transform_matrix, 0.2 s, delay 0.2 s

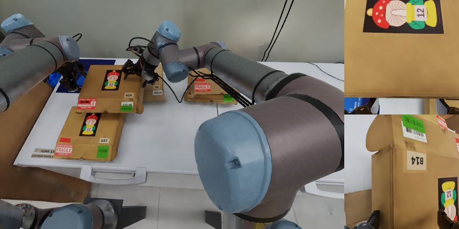R 566 222 188, -2 58 -81, -3 81 59, 88. L 554 465 172, 1 -25 -97, -100 -4 0, 88. Camera 75 2 750, 50 5 -87, 6 -100 -2
right matrix: -0.999 -0.026 -0.021 0.566 -0.033 0.810 0.585 0.222 0.002 0.585 -0.811 0.188; gripper: 0.088
left matrix: 0.042 -0.999 0.008 0.554 -0.967 -0.042 -0.252 0.465 0.252 0.003 -0.968 0.172; gripper: 0.088

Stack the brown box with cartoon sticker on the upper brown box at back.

right matrix: -1.000 -0.010 -0.008 0.447 -0.013 0.806 0.591 0.297 0.001 0.591 -0.807 0.180
left matrix: 0.012 -1.000 0.001 0.442 -0.967 -0.012 -0.255 0.537 0.255 0.002 -0.967 0.163
